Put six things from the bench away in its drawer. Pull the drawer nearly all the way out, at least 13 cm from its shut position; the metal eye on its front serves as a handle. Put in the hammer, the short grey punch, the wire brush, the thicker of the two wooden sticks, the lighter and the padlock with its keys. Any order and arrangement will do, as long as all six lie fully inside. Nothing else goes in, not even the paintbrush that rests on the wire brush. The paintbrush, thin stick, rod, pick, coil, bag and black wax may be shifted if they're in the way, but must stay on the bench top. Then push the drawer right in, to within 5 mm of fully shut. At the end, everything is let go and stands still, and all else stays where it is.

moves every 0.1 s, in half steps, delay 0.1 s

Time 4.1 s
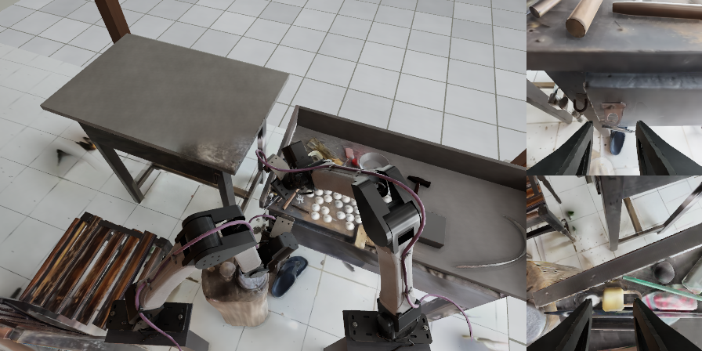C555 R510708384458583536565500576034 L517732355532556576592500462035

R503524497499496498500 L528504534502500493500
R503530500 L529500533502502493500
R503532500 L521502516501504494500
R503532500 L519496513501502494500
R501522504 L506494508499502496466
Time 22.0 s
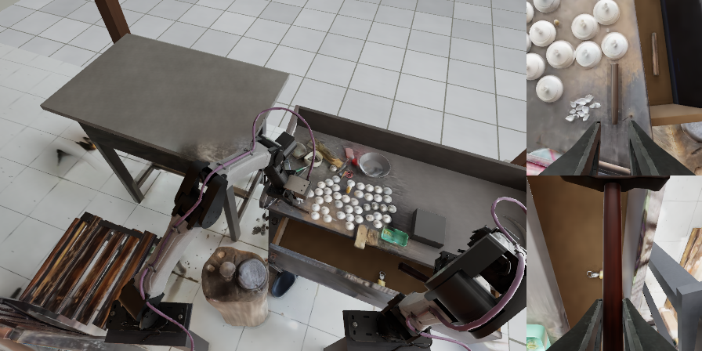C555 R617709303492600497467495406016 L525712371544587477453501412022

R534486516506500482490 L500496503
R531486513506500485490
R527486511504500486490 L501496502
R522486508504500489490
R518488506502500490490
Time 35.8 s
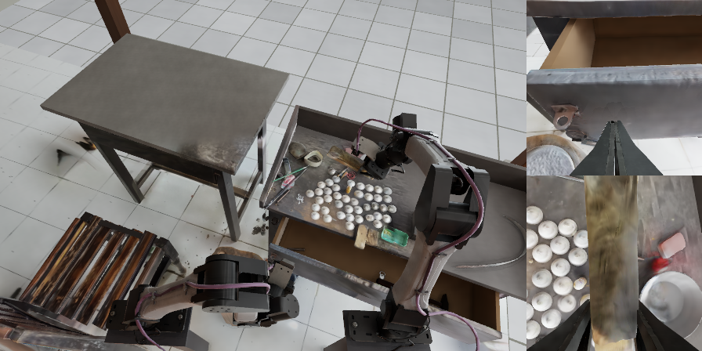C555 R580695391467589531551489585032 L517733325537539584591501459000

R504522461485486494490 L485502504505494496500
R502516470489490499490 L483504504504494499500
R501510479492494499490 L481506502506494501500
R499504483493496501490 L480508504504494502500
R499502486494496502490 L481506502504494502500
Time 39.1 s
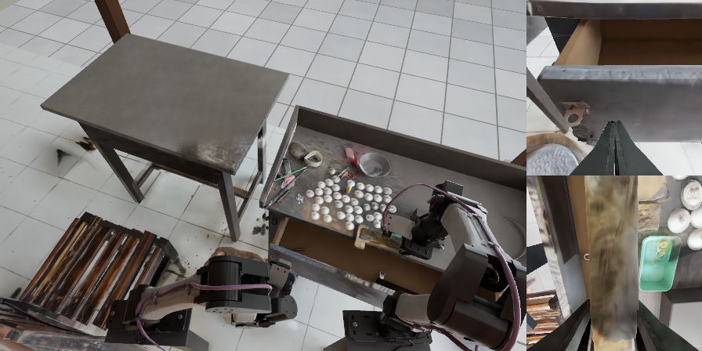C555 R598700325492599506542498591032 L515733326535536586593501462000

R531530439491490479490
R527528460495490481490
R522528480497492484490
R520530489498494488490
R516540495498496491490
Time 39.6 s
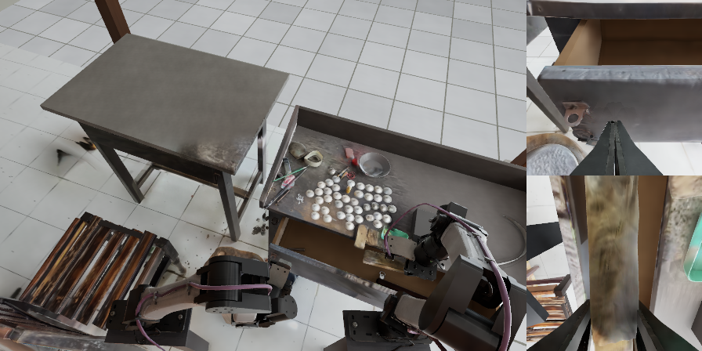C555 R601707314497600501539500592032 L515733326535536586593501462000

R513554494497498493490
R513570494497498493490
R514576499500498490490
R517584502503498487490
R519588505504498486490
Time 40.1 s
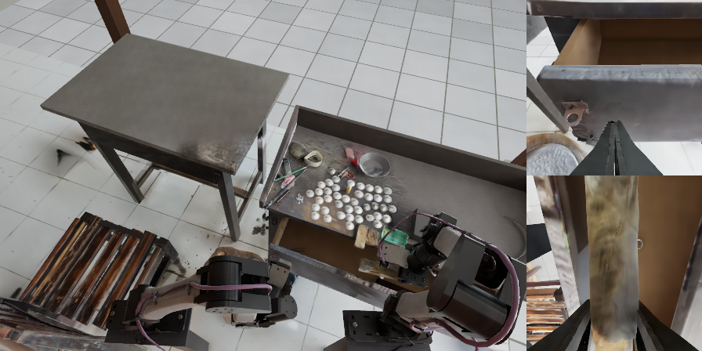C555 R600720312494600498538504592032 L515733326535537586593501462000

R522584508506498485490
R526576513506498485490
R528560519509498485490
R529552520509498485490
R525538518509500485490
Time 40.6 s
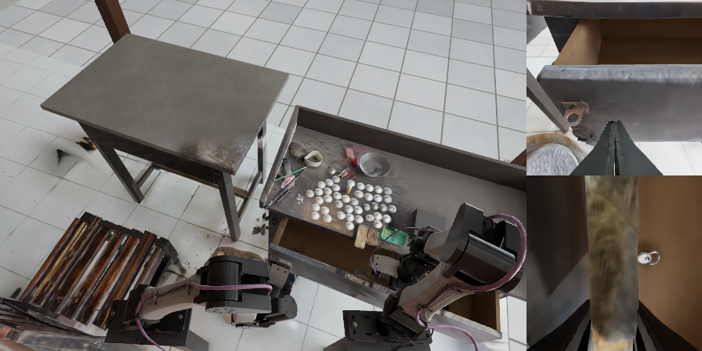C555 R599737311494600497538505592032 L515733326535537586593501462000

R523530515507500487490
R519514511503500487514
R517506505501500489512
R513500500498500491511
R512500496497500493500
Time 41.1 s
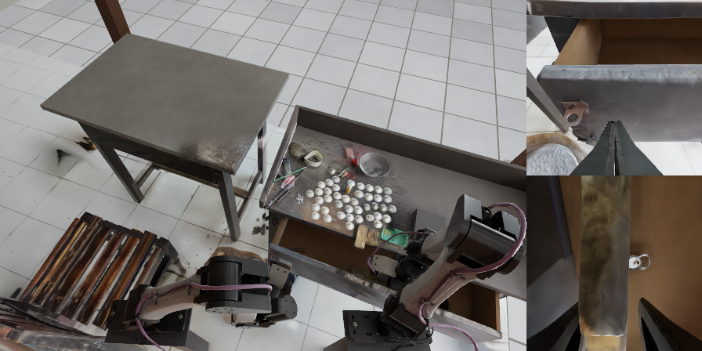C555 R601741314497600501538500592043 L515733326535537586593501462000

R509500492497500493500
R509500492497500493500
R507500492495500494500
R504500492
R502500493
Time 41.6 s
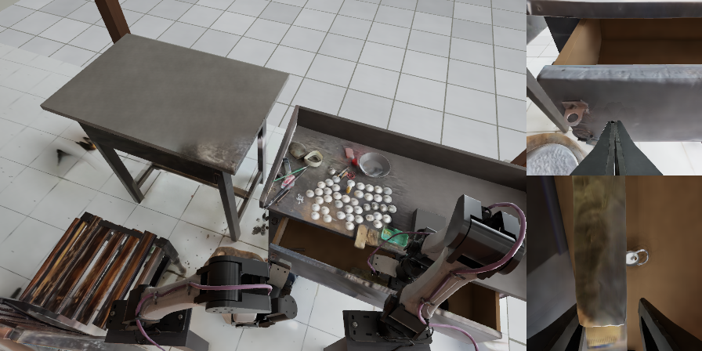C555 R603741314500600501538499592043 L515733326535537586593501462000

R499500496
R496500495
R495500497
R495500497
hold
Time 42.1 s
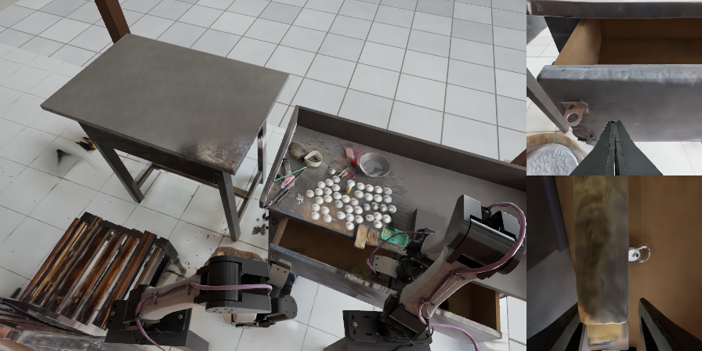C555 R603741314501600500538500592043 L515733326535537586593501462000

hold
R503490507503500500500
R511480517506500498500
R517448527507500497500
R523418538511500494500
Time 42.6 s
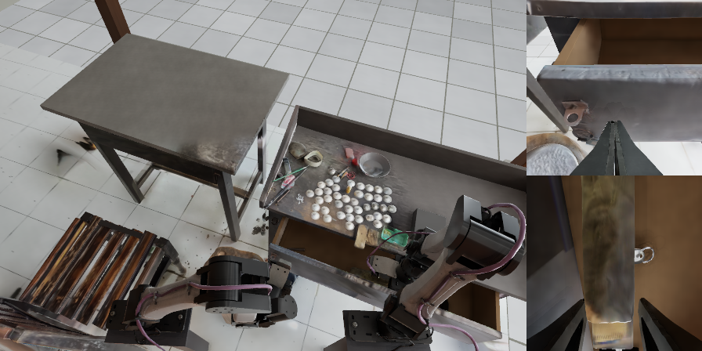C555 R602741313501600499538501592043 L515733326535537586593501462000

R510388538510502497500
R494374533508504501500
R458368547506512511500
R433366560506520521500
R397382589507532531500
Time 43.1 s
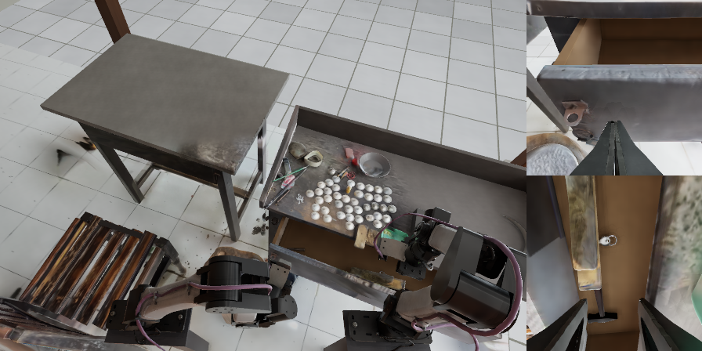C555 R602719322504600506539493592043 L515733326535537586593501462000

R377396612512544537500
R347428635511556545493
R331454657512568550493
R323464685519576552493
R322460709527580550500
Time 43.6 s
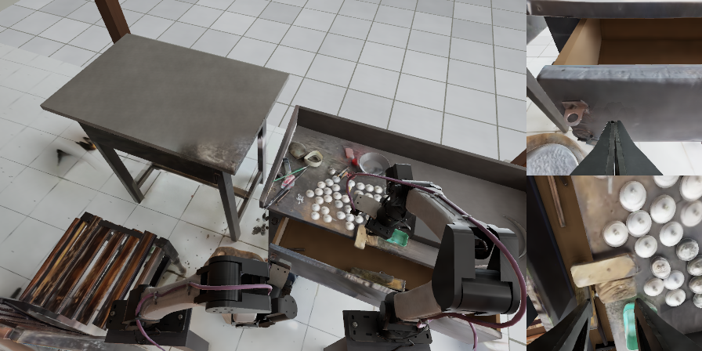C555 R576704346487598513557497582035 L515733326535537586593501462000

R323450726537582549500
R323444736543582547500
R331446727544578544500
R343450720546576540500
R372456694542568536500
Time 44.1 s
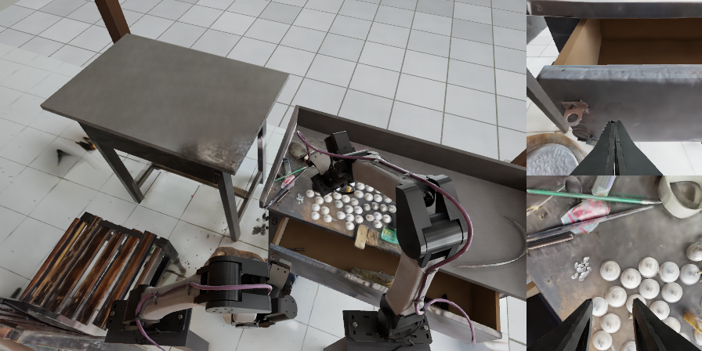C555 R540700383476591535585502553033 L515733326535537586593501462000

R395462672540560530500
R429476635532548523500
R451488604527540517500
R474500567519528511500
R490506544513518507500
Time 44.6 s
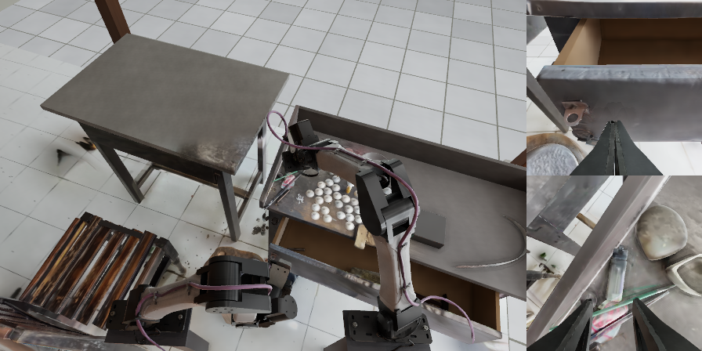C555 R522702405479583552596507527033 L515733326535537586593501462000

R495494538515510506500
R495482538515508506500
R493480536517506505500
R495480535515504506500
R492480535515502506500
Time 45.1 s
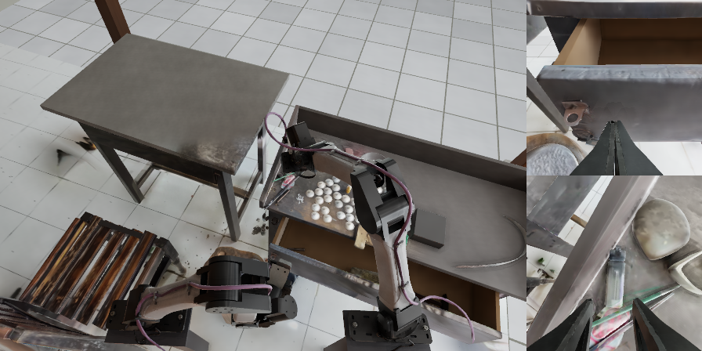C555 R522705405482583553597508522033 L515733326535537586593501462000

R492480535515502506500
R494482531514502504500
R495482525511502504500
R497484518510502502500
R499488511
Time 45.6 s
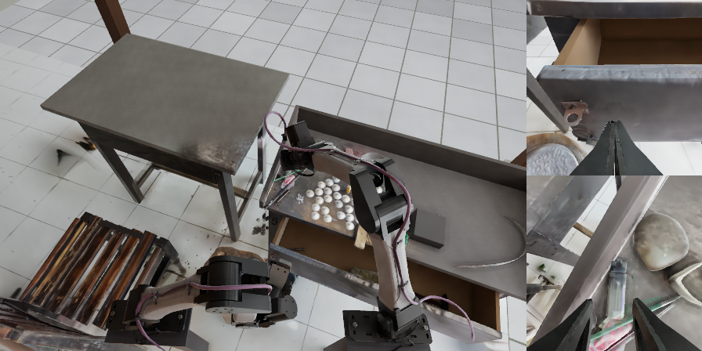C555 R521703409480580557597508522033 L515733326535537586593501462000

R501496504
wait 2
R502502496
R502502496
R500502497
R500502497
R500502497
hold
R502502496
R503502497
R503502497
R500502497
R500502497
hold
R503508497
R503514495
R503524495
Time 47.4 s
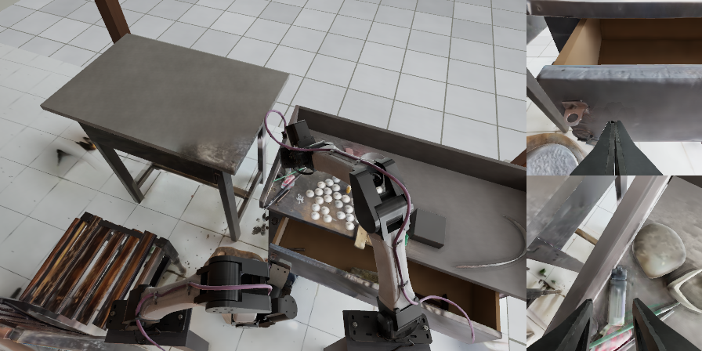C555 R521702410480578559597508522033 L515733326535537586593501462000

R502532496
R500540500501502502500
R497548503
R498558501
R500560503
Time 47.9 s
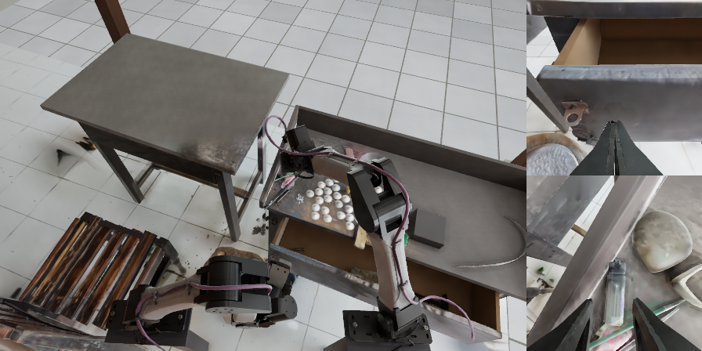C555 R522708409481579558597508521033 L515733326535537586593501462000

R499550506
R496540508
R496530508
R497524505
R500518503
